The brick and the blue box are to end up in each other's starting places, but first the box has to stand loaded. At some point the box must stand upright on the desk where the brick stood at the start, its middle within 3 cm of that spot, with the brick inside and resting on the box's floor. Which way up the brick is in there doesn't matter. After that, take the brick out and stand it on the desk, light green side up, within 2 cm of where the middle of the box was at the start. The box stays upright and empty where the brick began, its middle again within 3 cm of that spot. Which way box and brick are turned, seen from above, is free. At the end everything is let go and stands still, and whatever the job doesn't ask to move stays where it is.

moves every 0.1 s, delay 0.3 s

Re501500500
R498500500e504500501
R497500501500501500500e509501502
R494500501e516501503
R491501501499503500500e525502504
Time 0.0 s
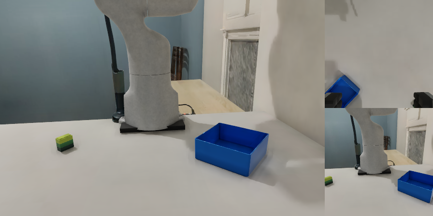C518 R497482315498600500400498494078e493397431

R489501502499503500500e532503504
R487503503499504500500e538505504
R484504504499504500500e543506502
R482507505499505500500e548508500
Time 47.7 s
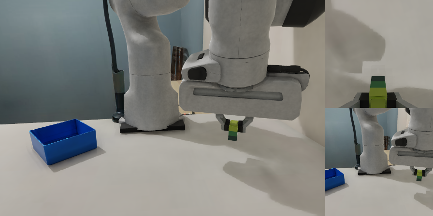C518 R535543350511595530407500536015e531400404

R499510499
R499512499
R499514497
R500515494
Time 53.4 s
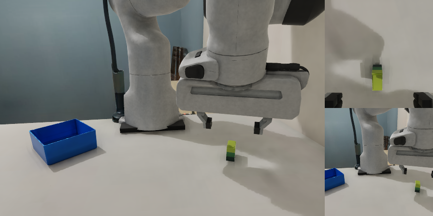C518 R533542348511595529407500536078e532401406

R502500498
hold
hold
hold
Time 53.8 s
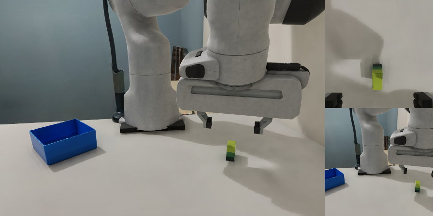C518 R534542348511595529406500535078e532401406

hold
hold
hold
hold
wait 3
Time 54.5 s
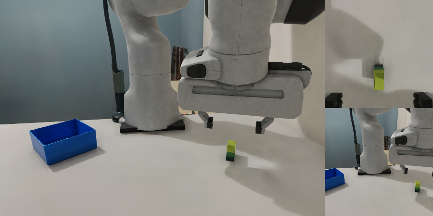C518 R534542348511595529406500535078e532401406

hold
hold
hold
hold
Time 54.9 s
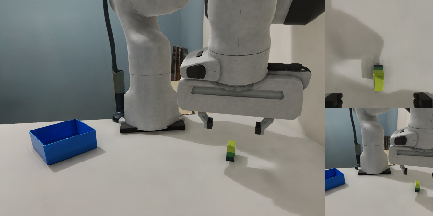C518 R534542348511595529407500536078e532401405

hold
hold
hold
hold
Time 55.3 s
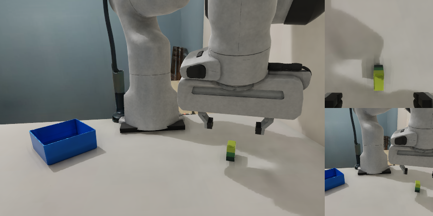C518 R534542348511595529407500536078e532401405

done
